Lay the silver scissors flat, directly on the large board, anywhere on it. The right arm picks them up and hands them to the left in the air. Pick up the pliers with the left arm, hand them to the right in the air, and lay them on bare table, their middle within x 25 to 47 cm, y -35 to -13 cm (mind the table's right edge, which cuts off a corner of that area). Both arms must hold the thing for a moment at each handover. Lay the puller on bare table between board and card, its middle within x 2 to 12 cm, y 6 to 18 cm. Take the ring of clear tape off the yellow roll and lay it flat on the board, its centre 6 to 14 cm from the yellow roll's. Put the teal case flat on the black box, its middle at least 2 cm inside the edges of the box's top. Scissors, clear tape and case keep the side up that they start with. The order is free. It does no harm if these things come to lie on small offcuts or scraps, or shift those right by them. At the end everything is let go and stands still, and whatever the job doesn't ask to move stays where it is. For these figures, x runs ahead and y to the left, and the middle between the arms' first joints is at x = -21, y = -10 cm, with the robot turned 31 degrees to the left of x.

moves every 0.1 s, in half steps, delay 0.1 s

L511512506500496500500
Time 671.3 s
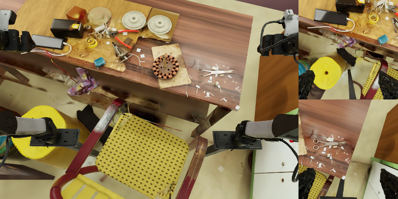C569 R612651357500590544600500500094 L385650360503589546600498498094

L522524512502494500500
L541542523504488497500
L550546530508482499500
L544534533514478500500
L541530538516474499500
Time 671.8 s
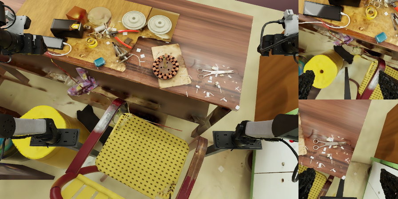C569 R612651357500590544600500500094 L393660362504591542600496499094

L540530542518470499500
L537528540518472499500
L539532540518472499500
L540534544518470499500
L538534542516472497500
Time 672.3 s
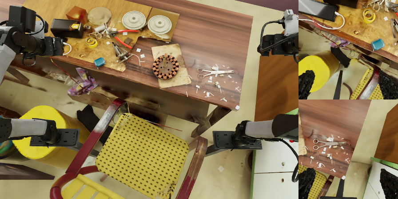C569 R612651357500590544600500500094 L404670367500589545599496510094

L540540546514472498500
L543548549512470498500
L542546545512472498500
L544548545512472498495
L544546545514472498495
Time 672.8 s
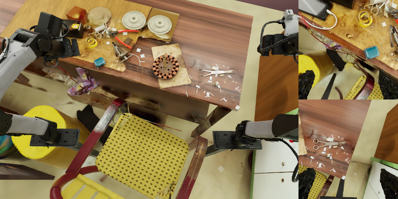C569 R612651357500590544600500500094 L414680373495588547598494521093

L542544541514474500500
L544548541512474500500
L544550543512472498500
L542546541512474498500
L544548541512474498500
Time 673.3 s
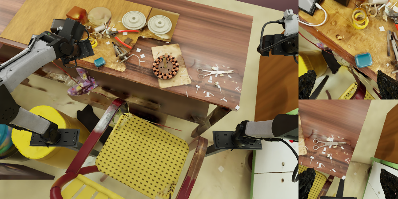C569 R612651357500590544600500500094 L425691379491587548594492532089

L543542539514474500500
L543540539514476500500
L530520533514480500500
L525506536514482498500
L523498537516484497500
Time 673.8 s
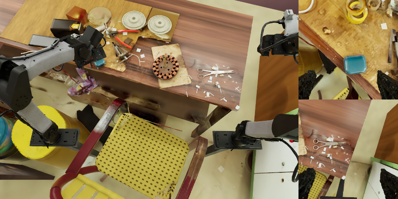C569 R612651357500590544600500500094 L432703382486587548590492542089

L527500536514486500500
L525506528512488500500
L521502525510490500500
L516498524510490500500
L514496524511490502500
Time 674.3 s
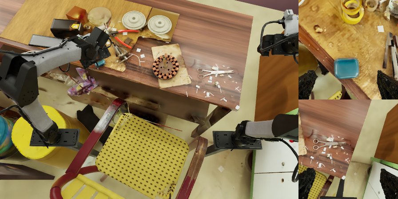C569 R612651357500590544600500500094 L436706385484586549588489547089

L516496524511492502500
L516498522509492503500
L512496520509494503500
L507492519509494503500
L505490515507496503500
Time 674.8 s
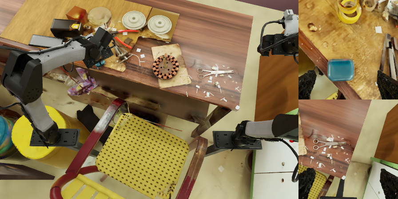C569 R612651357500590544600500500094 L439708387484585550586488549089

L504488513507496505500
L504490513507496505500
L502490512507496505500
L499494508505498503500
L497496505
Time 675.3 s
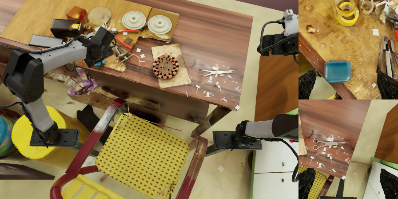C569 R612651357500590544600500500094 L439707388482584551585487550089

L498498502
hold
hold
hold
hold
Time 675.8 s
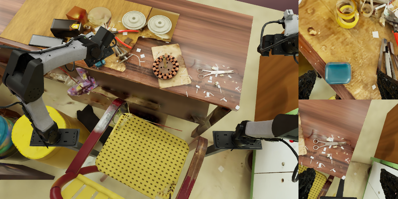C569 R612651357500590544600500500094 L439707388481583552585488551089

L497518496494500503500
L495534495489498506500
L492546491487498508500
L490548488485498509500
L489540486487498508500
L489532486489500508500
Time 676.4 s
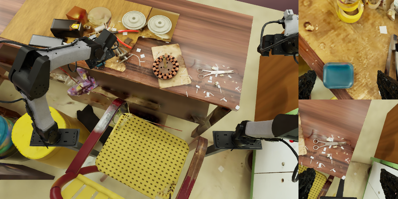C569 R612651357500590544600500500094 L439713388478585548585493552089

L489526486489500508500
L490522488491500506500
L490522488491500506500
L489522486491500508500
L489524486491500508500
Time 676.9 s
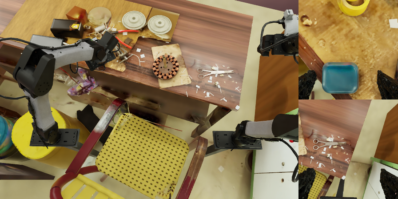C569 R612651357500590544600500500094 L438718388476586545585497552089

L490518488491500506500
L492512487493500505500
L492506489494500503500
L492504491
L492504491494500503500
L492504489494500503500
L492504491
L494504491
L494504491
L495504493
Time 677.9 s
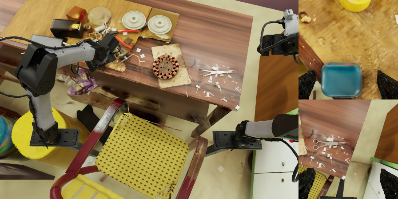C569 R612651357500590544600500500094 L438720387475587543585499552089

L495504493
L495502495
L497502496
hold
hold
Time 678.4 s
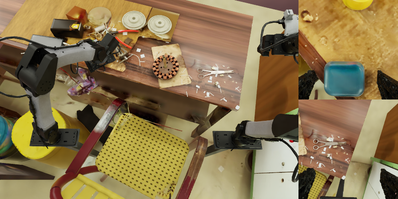C569 R612651357500590544600500500094 L438720386474587542585500552089

hold
L500502500500500500460
L500502498500500500460
L500502498500500500460
L500502500500500500460
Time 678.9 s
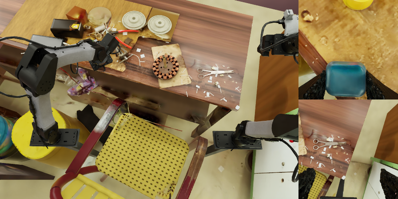C569 R612651357500590544600500500094 L437720386474587542585501552054

L500502500500500500460
L500502500500500500460
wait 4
L502480502506500497490
L503458506509500492490
L504420513518500487490
L506380521525502481490
L486376539522508484490
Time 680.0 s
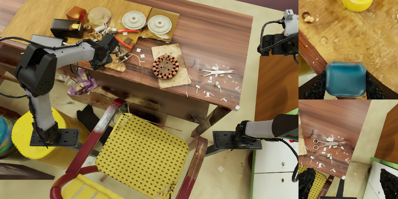C569 R612651357500590544600500500094 L438718387475586544585498552053

L466392551513514492490
L453422557504518497490
L451434559498524502490
L457434558496530503490
L462434559496532503490
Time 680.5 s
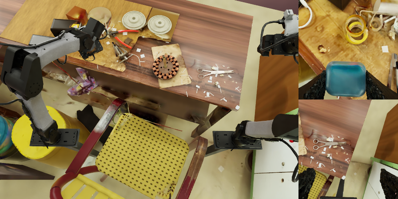C569 R612651357500590544600500500094 L428705396479585548587494549053

L458440562496532503490
L456452560495532505490
L457464558493532505490
L458472560493534505490
L458472564497534505490
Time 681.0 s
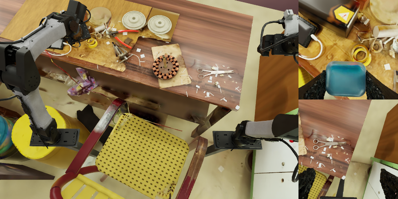C569 R612651357500590544600500500094 L416696407482586547593499538053

L460472564500534502490
L459474566504534501490
L460476572508534499490
L460476574510534498490
L461476580512536498490
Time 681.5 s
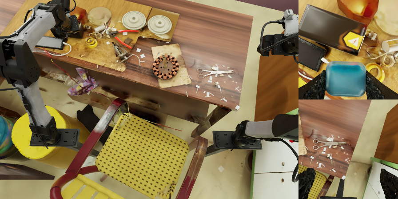C569 R612651357500590544600500500094 L404695418486587547597502525053

L462472584514536498490
L464468585515536495490
L472484574513532496490
L482498558508528497490
L493506544505524495490
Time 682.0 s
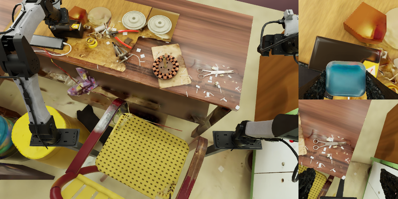C569 R612651357500590544600500500094 L392696431492586551599502513053

L504508534503520495490
L512504524503516495490
L514500520505512495490
L511496518505510495490
L511496518505510495490
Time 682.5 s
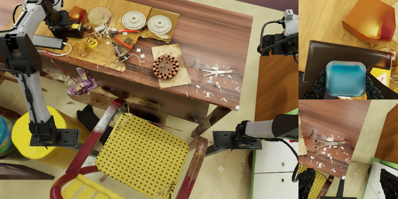C569 R612651357500590544600500500094 L391702433495588548600503506053

L509498519505508495490
L509498519505508495490
L509498519505508495490
L509498519505508495490
L509498517505506495490
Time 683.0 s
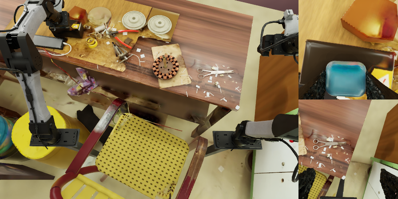C569 R612651357500590544600500500094 L391704434495588547600503505053

L509498517505506493490
L509498517505506493490
L509498517505506493490
L509498515505506493490
L508498513505506495490
L508498509504504497490
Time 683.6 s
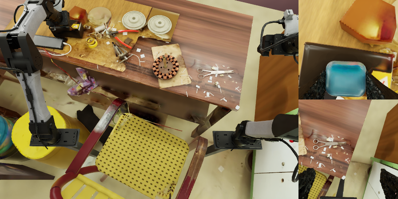C569 R612651357500590544600500500094 L391704434496588547600502505053

L508498509504504497490
L508498509
L506498509
L505498507
L503498508
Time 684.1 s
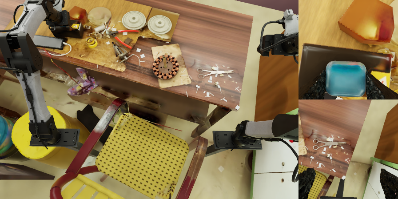C569 R612651357500590544600500500094 L392704435498588548600500503053

L501498504
hold
hold
hold
L498498500500500502521
